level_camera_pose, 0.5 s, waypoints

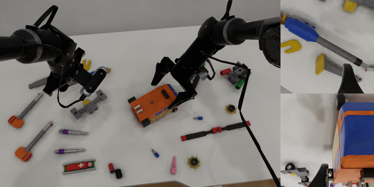R 71 634 379, -51 81 -29, 50 1 -87, 87. L -202 583 390, -17 96 24, -52 12 -84, 38. Camera 718, 0 86 51, 100 0 0
R518658345449581471550501413087 L449646348483596524448512416038

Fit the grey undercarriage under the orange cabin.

R517660344448580471550500413086 L457667348483596520427501432037
